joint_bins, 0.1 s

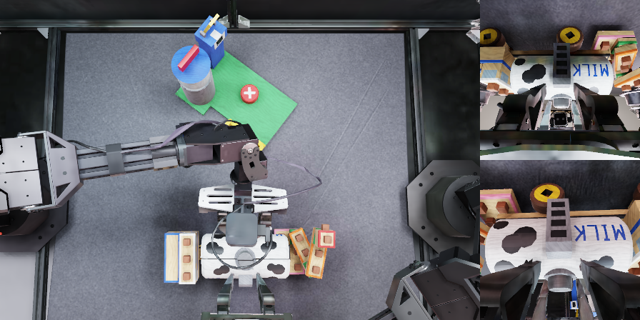R joints 33 37 -31 -36 103 -58, -136 -19 139, 63 1 -78, 1 100 2, 41. L joints 10 32 -18 -43 88 108, -58 -16 133, -70 1 -71, -1 -100 -1, 41. Camera 2 -9 844, 12 0 -99, 0 -100 0

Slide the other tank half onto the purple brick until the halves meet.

129 129 123 128 132 127 198 129 128 125 128 131 127 199
